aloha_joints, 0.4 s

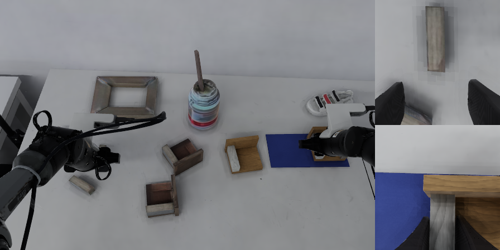R joints 3 110 -64 9 18 -11, 445 -269 34, 50 5 -86, 8 -100 -1, 17. L joints -5 93 -54 2 37 -11, 344 277 65, 32 2 -95, 5 -100 -1, 47. Camera -5 38 762, 56 3 -83, 6 -100 0
[-0.093, 1.629, -0.948, 0.032, 0.643, -0.184, 0.53, 0.051, 1.925, -1.115, 0.160, 0.312, -0.188, 0.19]

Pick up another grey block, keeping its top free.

[-0.093, 1.638, -0.953, 0.046, 0.662, -0.185, 0.52, 0.041, 1.934, -1.103, 0.194, 0.313, -0.217, 0.40]
